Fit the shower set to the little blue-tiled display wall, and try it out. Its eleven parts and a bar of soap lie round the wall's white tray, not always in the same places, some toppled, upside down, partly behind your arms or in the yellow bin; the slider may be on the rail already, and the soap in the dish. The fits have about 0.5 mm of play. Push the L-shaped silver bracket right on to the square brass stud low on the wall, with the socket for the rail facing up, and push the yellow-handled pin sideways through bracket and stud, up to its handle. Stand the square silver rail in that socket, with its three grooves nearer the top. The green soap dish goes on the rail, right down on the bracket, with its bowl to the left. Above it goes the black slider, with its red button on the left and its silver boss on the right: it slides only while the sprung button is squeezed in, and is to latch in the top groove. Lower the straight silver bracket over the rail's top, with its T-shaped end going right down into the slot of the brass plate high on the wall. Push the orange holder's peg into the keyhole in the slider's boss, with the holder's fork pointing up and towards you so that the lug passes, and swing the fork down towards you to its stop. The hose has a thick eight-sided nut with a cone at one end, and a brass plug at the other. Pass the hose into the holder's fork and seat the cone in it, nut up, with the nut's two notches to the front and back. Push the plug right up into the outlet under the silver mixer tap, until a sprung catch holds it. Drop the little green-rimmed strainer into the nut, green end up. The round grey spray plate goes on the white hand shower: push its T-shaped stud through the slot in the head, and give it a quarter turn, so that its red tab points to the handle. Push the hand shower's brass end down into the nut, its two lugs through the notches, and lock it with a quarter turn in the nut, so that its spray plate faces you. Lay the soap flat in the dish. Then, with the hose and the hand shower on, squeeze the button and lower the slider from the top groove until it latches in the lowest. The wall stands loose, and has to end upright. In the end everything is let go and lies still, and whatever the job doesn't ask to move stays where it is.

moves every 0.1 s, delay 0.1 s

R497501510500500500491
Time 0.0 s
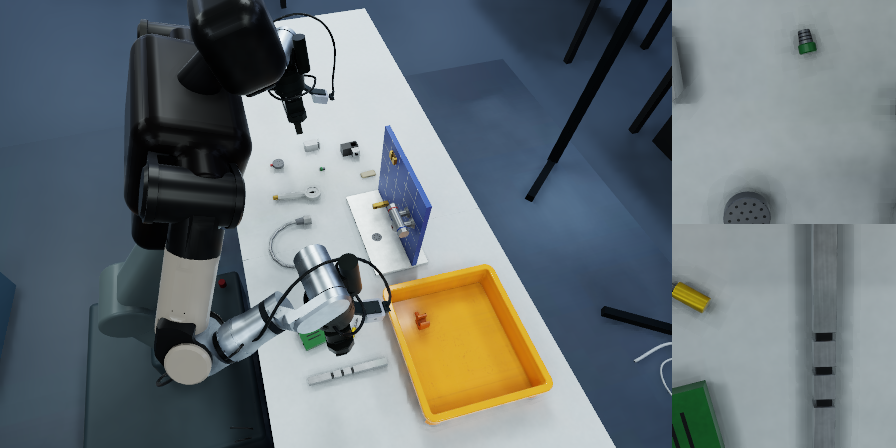C554 R501743350513599502522499403055e436703330 L473740515513599495517493402054e406698523

R494503521500500500491
R490505536501498500495e503499499
R487506547e507502501
R485507555
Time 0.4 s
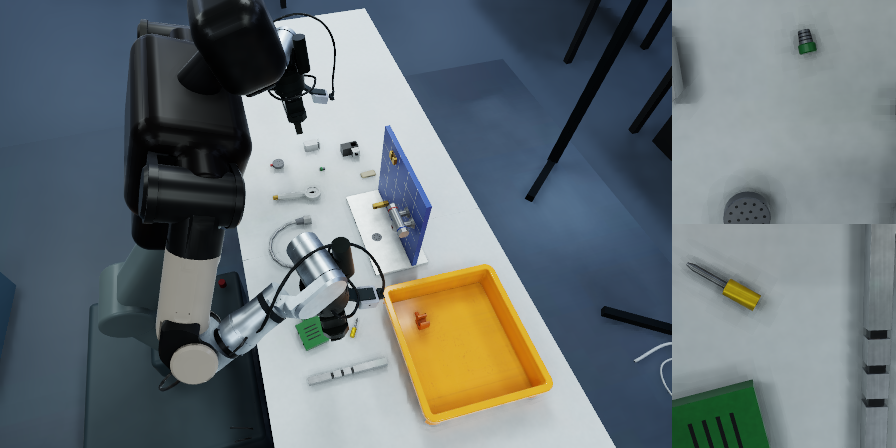C554 R498745361513599502522499402047e438703331 L473740515513599495517493402054e406698523

R483508562501497499500
R484507556501497499500
R486505547e538500501
R492503531e533498501
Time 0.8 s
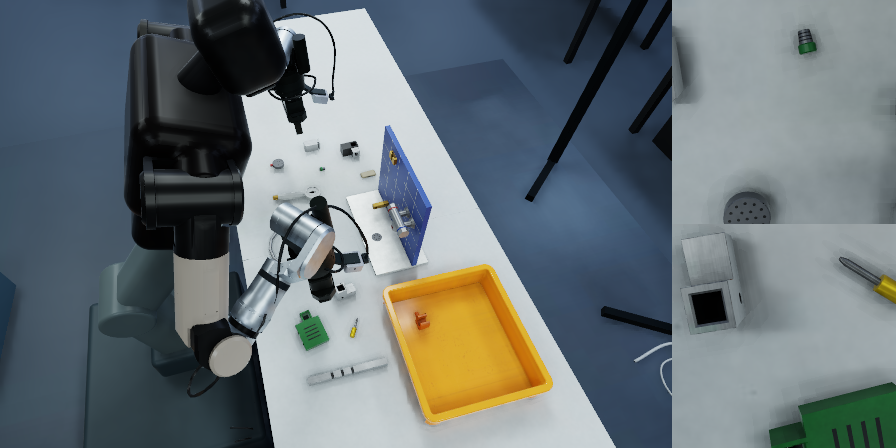C554 R492748385513599504523501403047e446706334 L473740515513599495517493402054e406698523

R495503520500497499500
R498502510
R499500504e506499499
Re506497497
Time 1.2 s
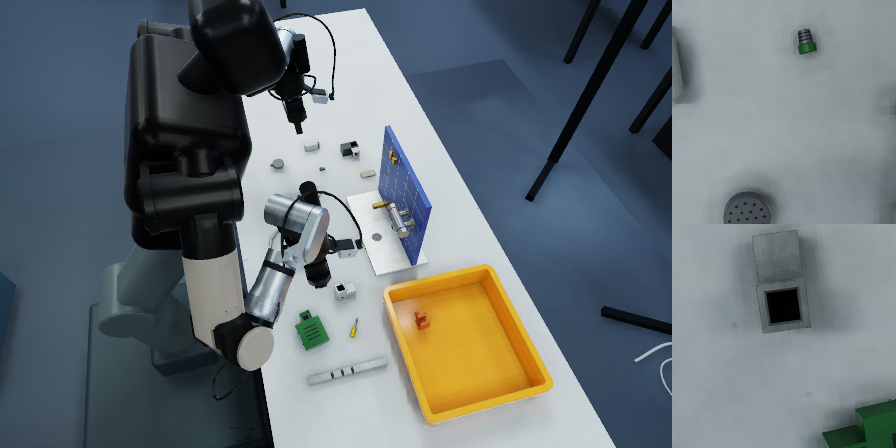C554 R490749392514599504525500403047e453706335 L473740515513599495517493402054e406698523

hold
hold
hold
R502508500500499499500
R504516500501497498500
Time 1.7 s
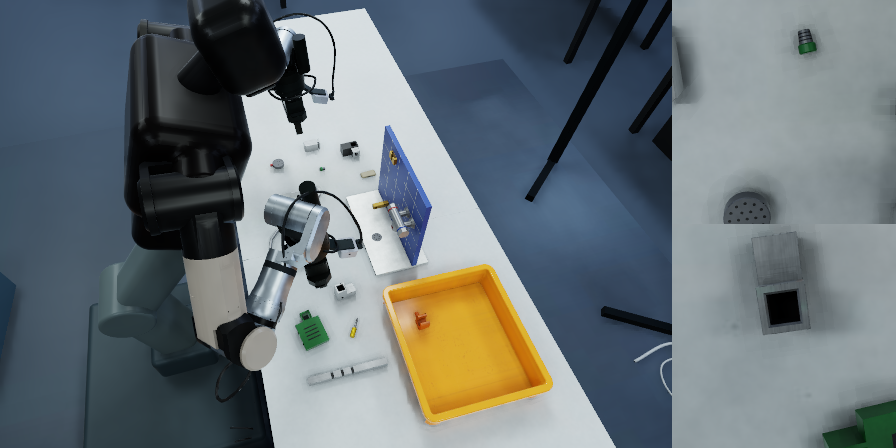C554 R490750392514599504525500403047e454705334 L473740515513599495517493402054e406698523

R504527498500495496500
R506534498501494495500e497491486
R504535498501494496500e498492488
R505532496500495496500
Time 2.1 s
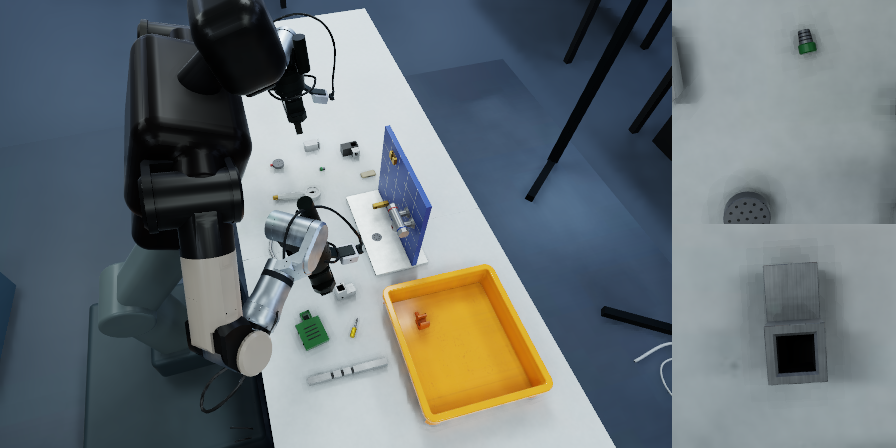C554 R493761393521598508533501405047e452703330 L473740515513599495517493402054e406698523

R503524499500496497500
R502516498500498498500
R500508499
R499503498
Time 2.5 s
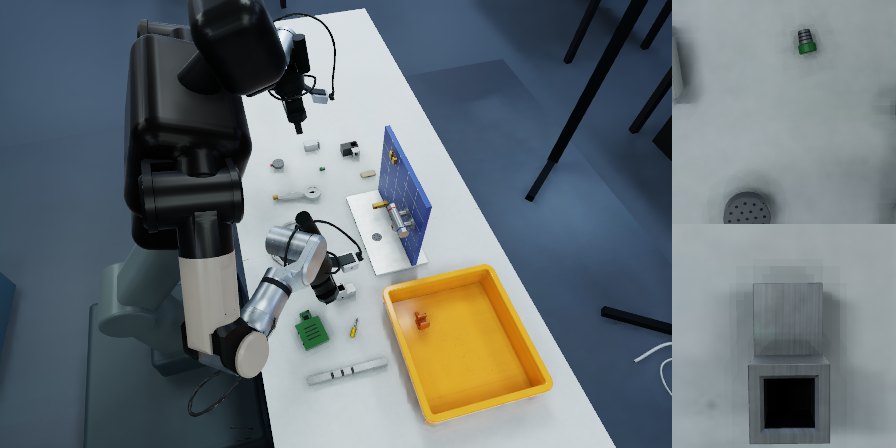C554 R494770393524596510537500407047e451702329 L473740515513599495517493402054e406698523

hold
hold
R508506502
R516511505
R520517509
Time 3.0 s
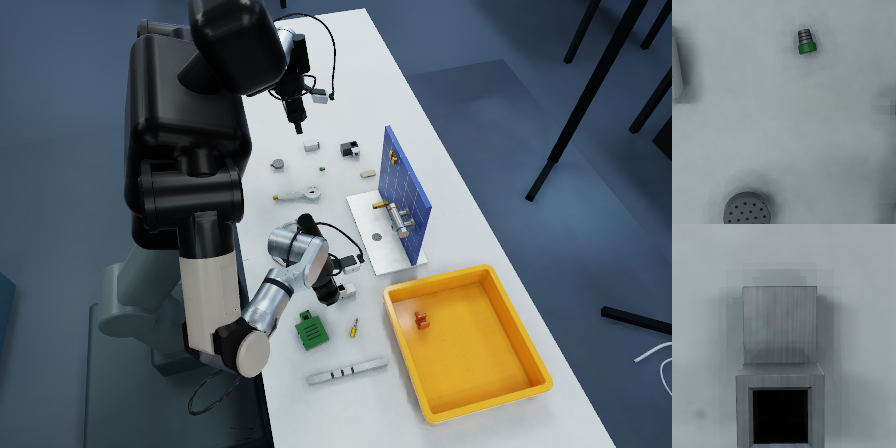C554 R496772393524597509537500407047e452703330 L473740515513599495517493402054e406698523

R520524509
R513522505
R506517503
R501509502499499500460
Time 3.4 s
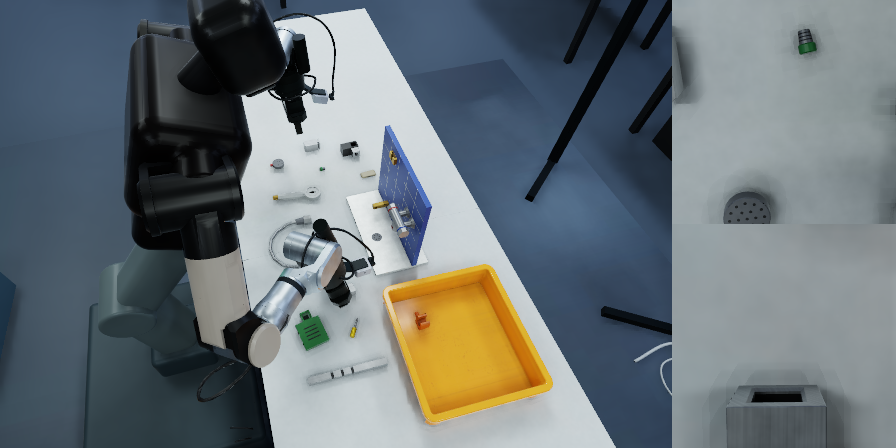C554 R503780395524596510537500407047e456705335 L473740515513599495517493402054e406698523

R500502501500499500460
R500500501500500500469
R500500500500500500475
R501500500500500500475
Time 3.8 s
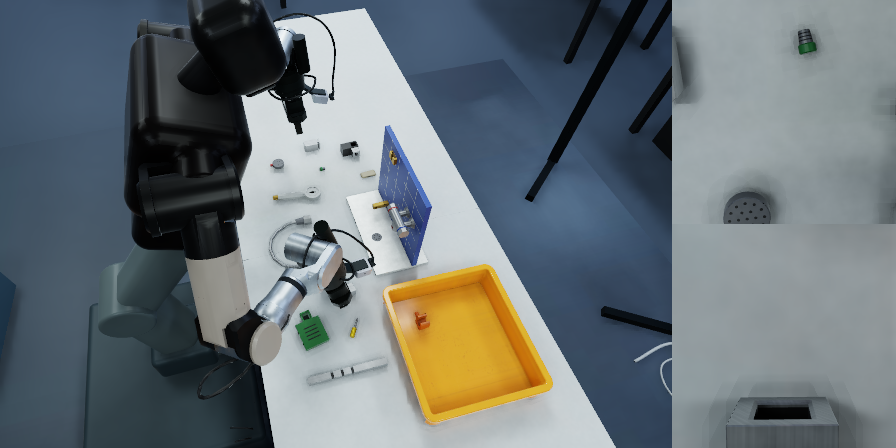C554 R503782396524597509538500407026e456706336 L473740515513599495517493402054e406698523

R500500500500500500475
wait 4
R500489500
R500479500
R502474512500506500490
R501474523500512500490
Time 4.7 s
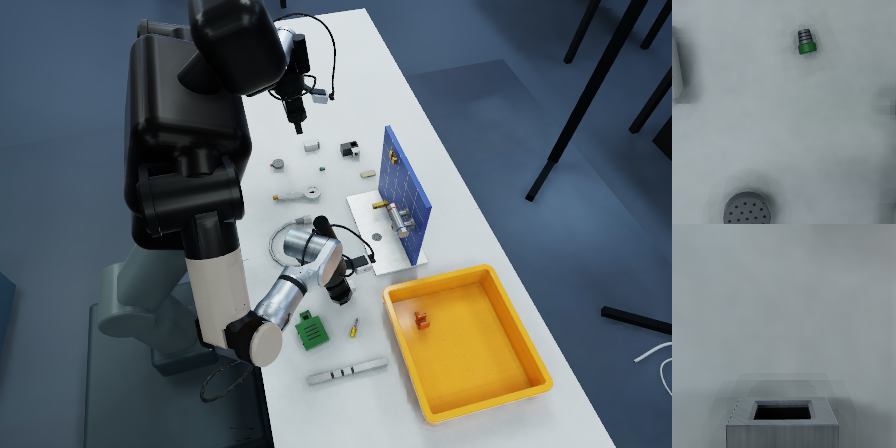C554 R503777396524597508536499407026e456706337 L473740515513599495517493402054e406698523

R502485541502517499490
R501498548501521499490
R498504552501522500490
R499504551501522500490
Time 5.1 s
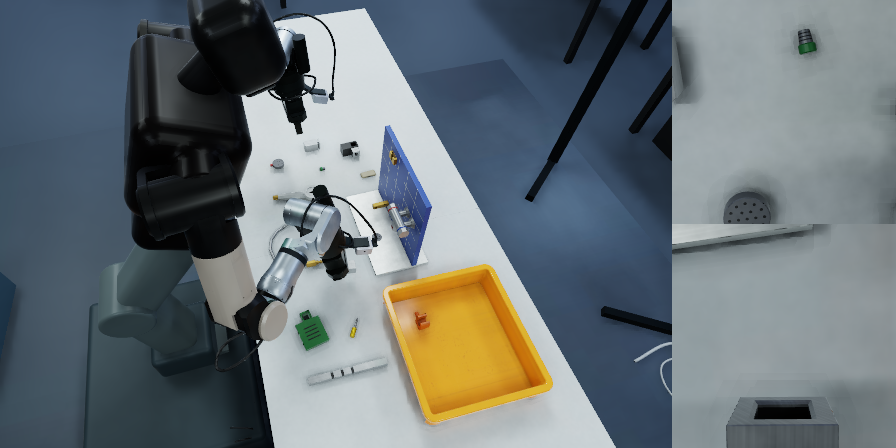C554 R503772412526597502509499400026e457713354 L473740515513599495517493402054e406698523

R499503548500521500490
R499503546500520500490
R500511532500513500490e515495531
R500518519500508500490e519495515
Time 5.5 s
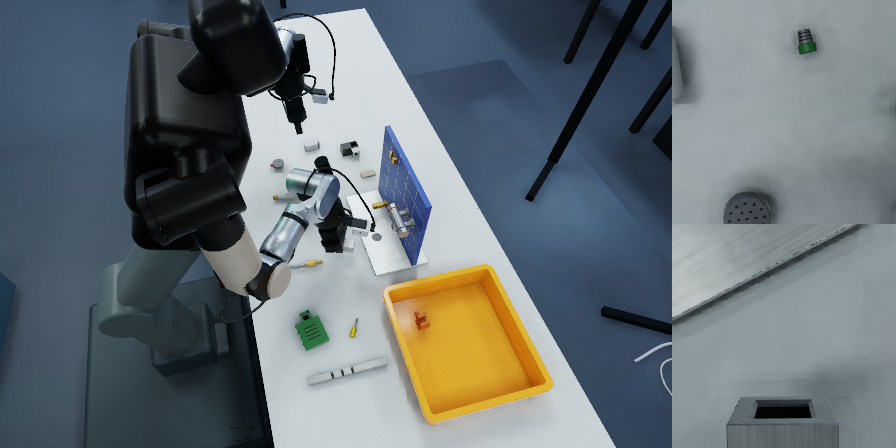C554 R503775431525597494478500402026e458715376 L473740515513599495517493402054e406698523

R503518505499503499490
R501515502
R500508500
Re508498498
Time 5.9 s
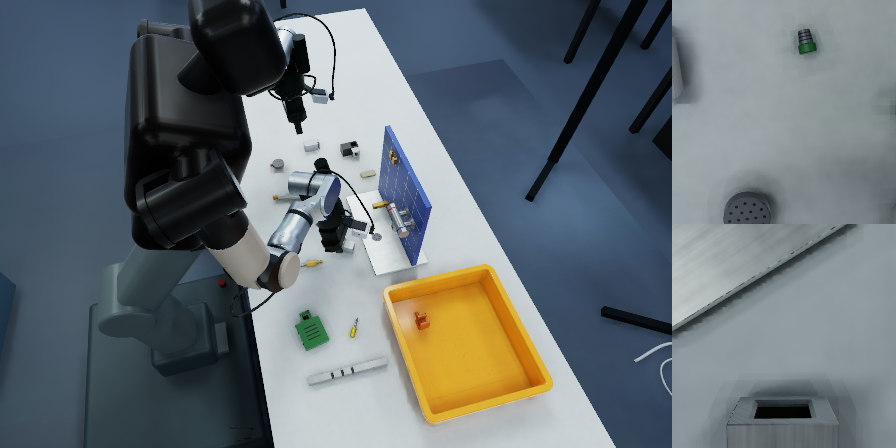C554 R504781434525596493473500404026e462714379 L473740515513599495517493402054e406698523

Re508498498
hold
hold
hold
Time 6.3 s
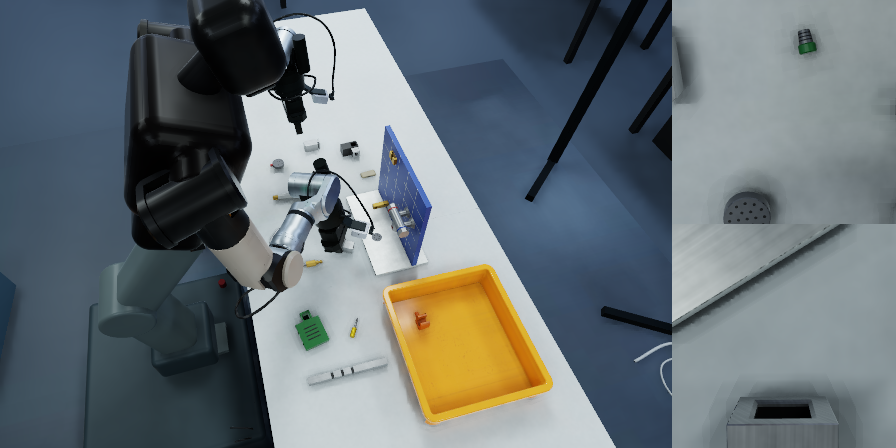C554 R503782434525596493473500404026e464713379 L473740515513599495517493402054e406698523

hold
hold
R500500501500500500514
R500500500500500500512
R500500500500500500510
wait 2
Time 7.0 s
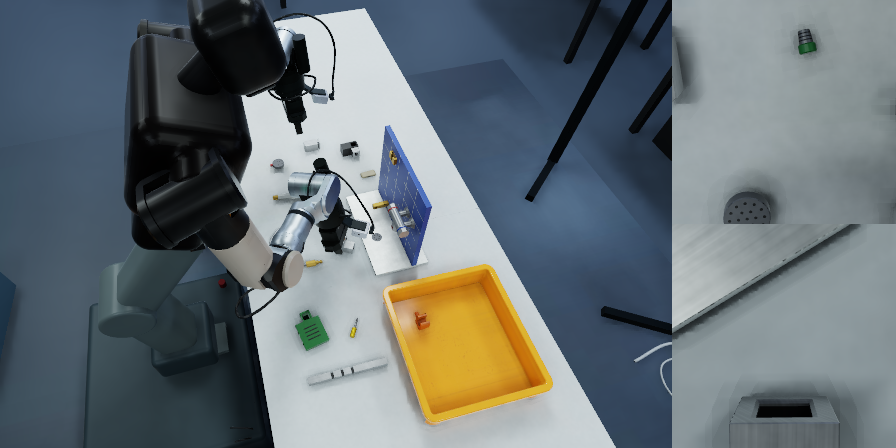C554 R504781434526596493473500404037e464713379 L473740515513599495517493402054e405698523

hold
R497491501 L502504492500501497492
R495481501 L504508483500502495492
R494473495500496502495 L506514470500504492495e486497498
R494469487498492504495e521495481 L509517462500506489500e482497497
R500477471497485508500e530491467 L507521455501508488500
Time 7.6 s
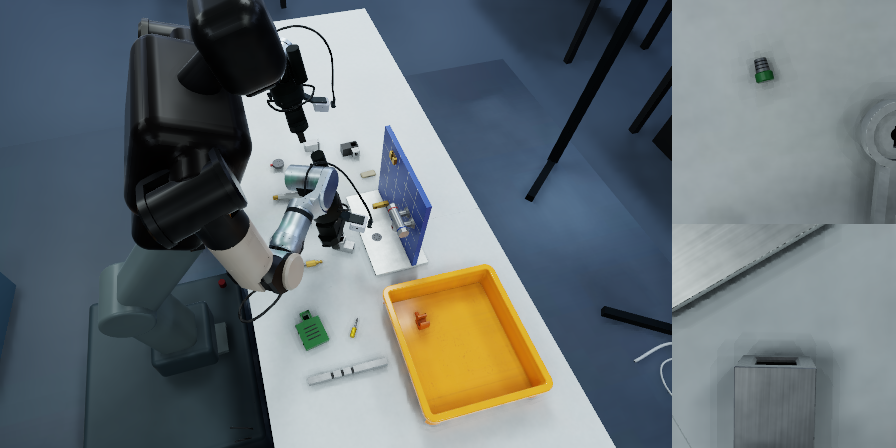C554 R501773433523597493477498403034e465713375 L476744507523597495513492401047e401699520

R507485459496477509500 L510524448500507485500
R508493451496476509500 L510525444499508485500
R506497452498475510500 L510525444499508485500
R508499451499475508500 L510525444500508485500
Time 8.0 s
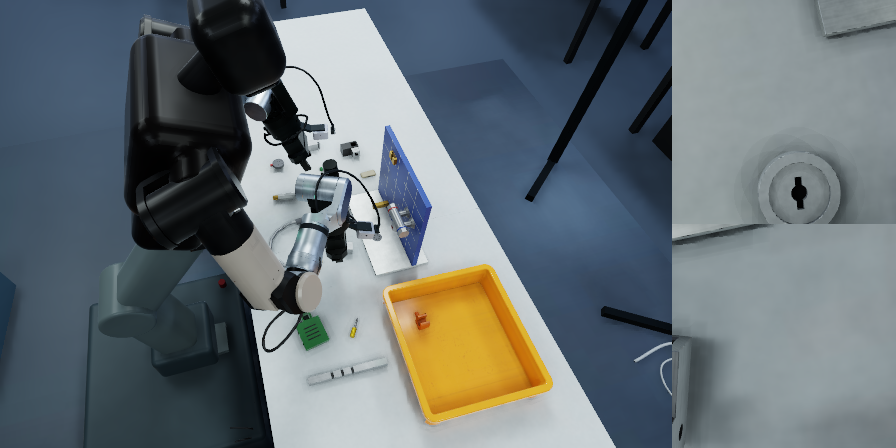C554 R502768416511599494512493401033e475708359 L482753486544589493500492400047e393703510

R508499452500474507500e516473450 L509525444500507485500
R507498452500474506500e514468450 L509525444499507485500
R508497451501473504500 L509525445500508485500
R506497453502473503500 L510525446500508486500
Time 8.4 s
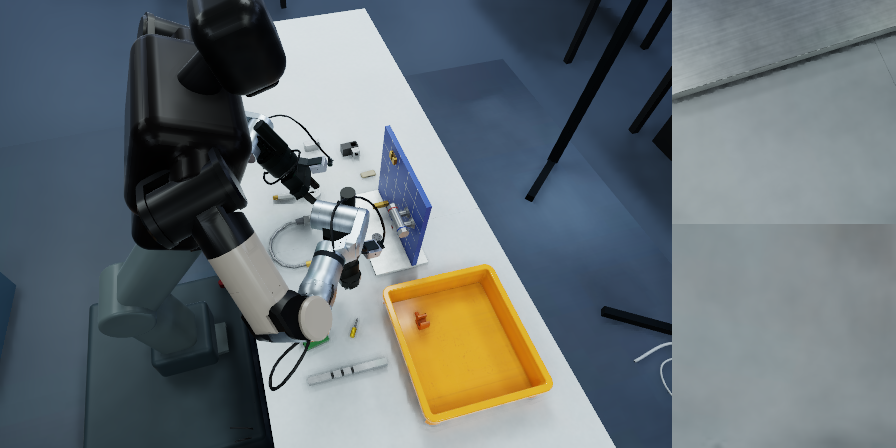C554 R504767396502600497551497414033e480697339 L487763464564576487487494401047e387707495

R507497452501473502500 L510524446500507486500
R508498455501472501500 L509520454500506488500
R508500456502472500500 L506518461500505490500e506505475
R506503464501476499500 L505512474500504493500
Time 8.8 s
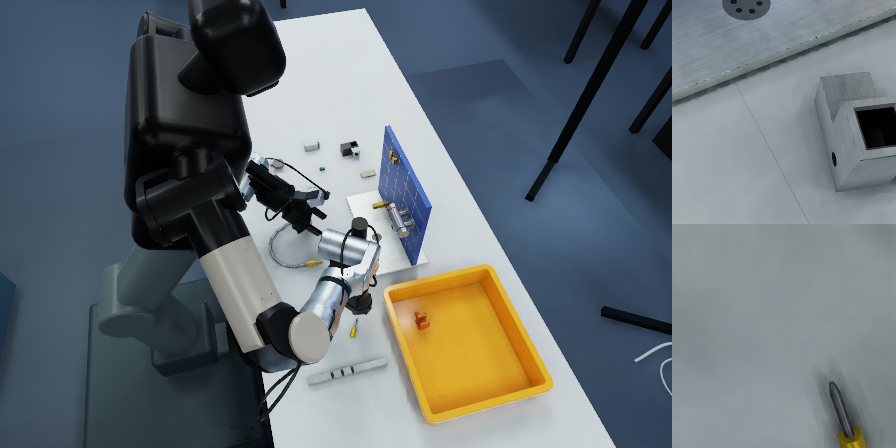C554 R507766377500600501583501444033e479684323 L491772444576562481477499403047e387710481

R505506469500481499500 L503508481500503495500
R502505480501486499500 L503503491500501497500
R502503484500492499500 L500502498
R501502493500496500500e496500497
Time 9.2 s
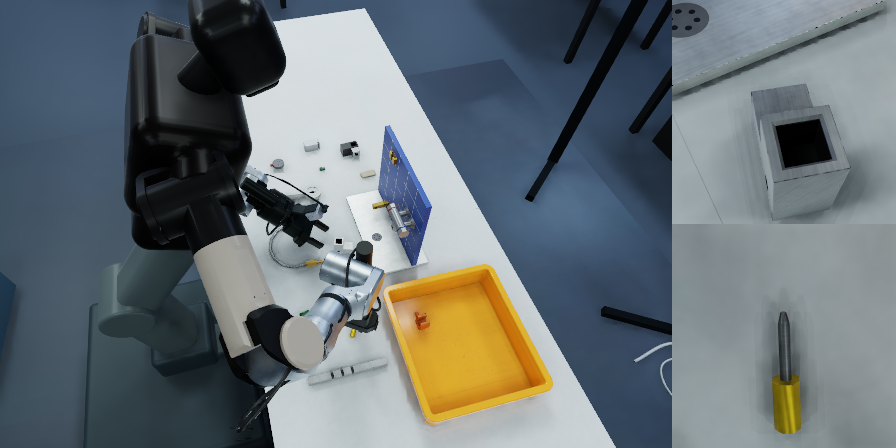C554 R509768366501600502595500468033e477676316 L492775437579557478473500404047e389711475

R500501497e497503500
hold
hold
hold
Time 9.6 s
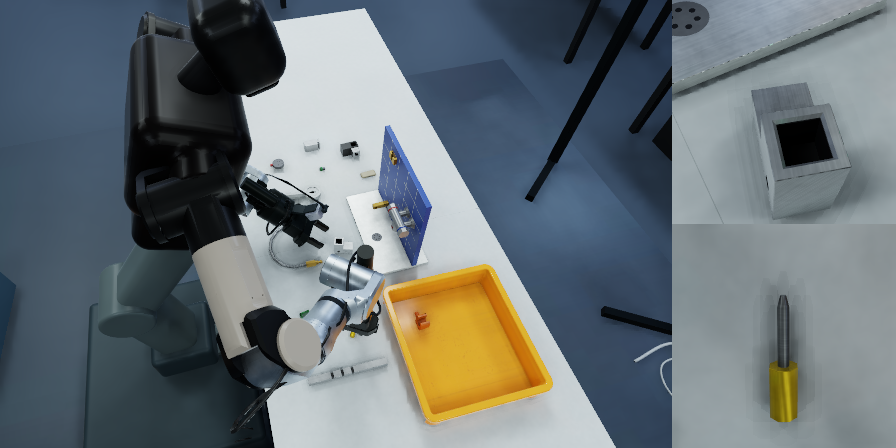C554 R509768365501600502595500470033e476676316 L492775437579557478473500404047e389711476

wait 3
L500500499e501501502
L500500497500501501500e504502508
L499500494e507503515
L500500495499501500500e511504521
L500500496e513504523
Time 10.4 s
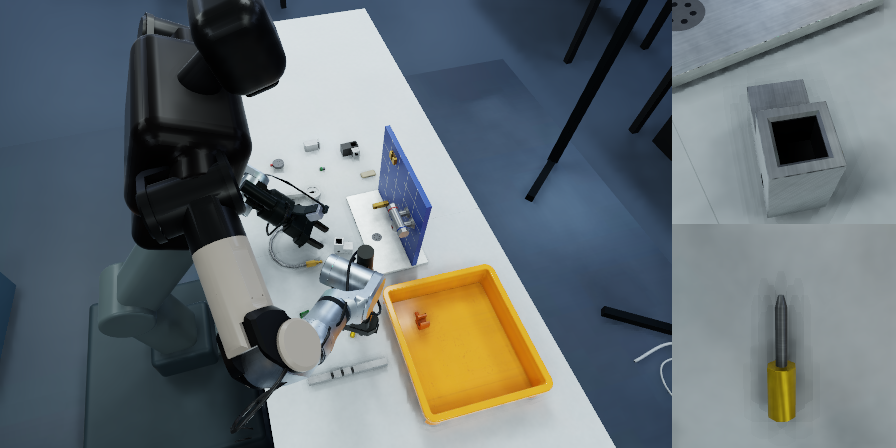C554 R509768365501600502595500470033e476676316 L492775436578558478473499404047e391712480

L500500500e514503524
L500499502501500499500e514502522
L501498503e512501518
L501498501e507501511
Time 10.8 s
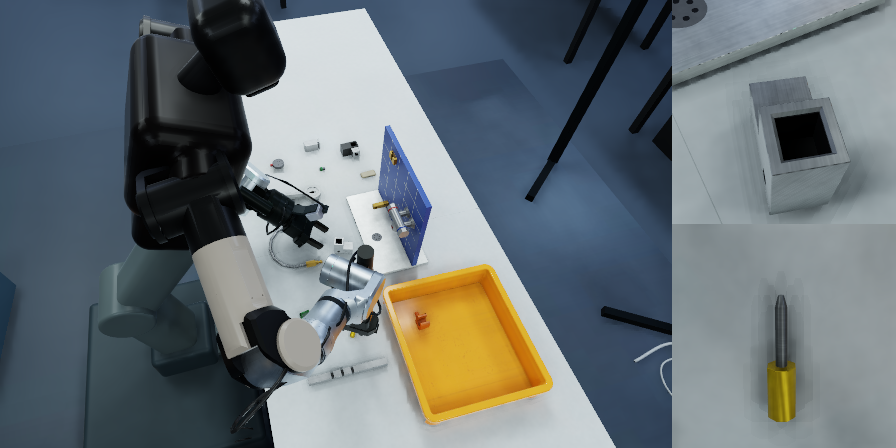C554 R509768365501600502595500470033e476676316 L492776437579558478474499404047e396713489

L501498501e503500504
hold
hold
hold
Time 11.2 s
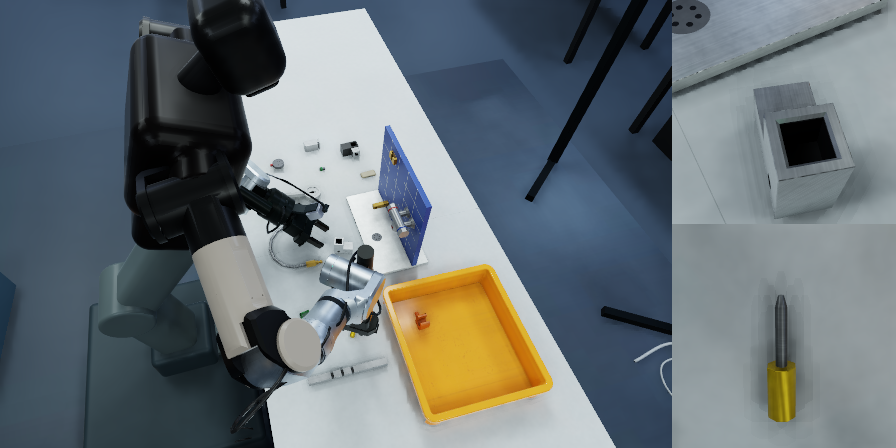C554 R509768365501600502595500470033e476676316 L492775437579558478473499404047e397713491

hold
L500491499
L500483498500499500500
L500472498500498500500
L499465498500498501500
L498463493500493501500
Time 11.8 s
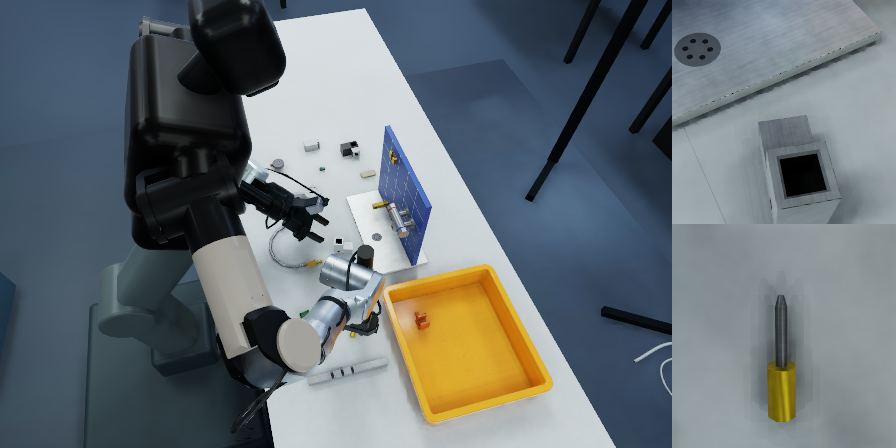C554 R509768365501600502595500470033e476676316 L493766437579558480475500403047e397712492

L498464489500488501500
L498500488499489500500
L500500500500500500500
L500500500500500500500
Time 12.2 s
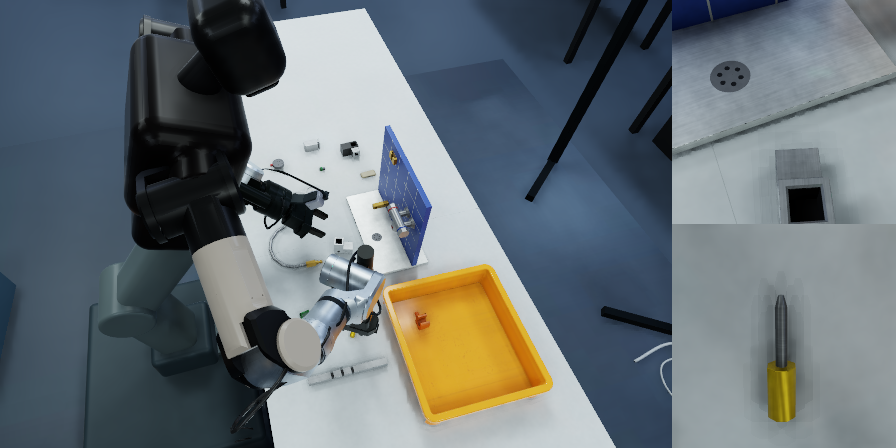C554 R509768365501600502595500470033e476676316 L493760436580558490486502401047e394712486

L504502505
L501495503
L501495501
L500498501
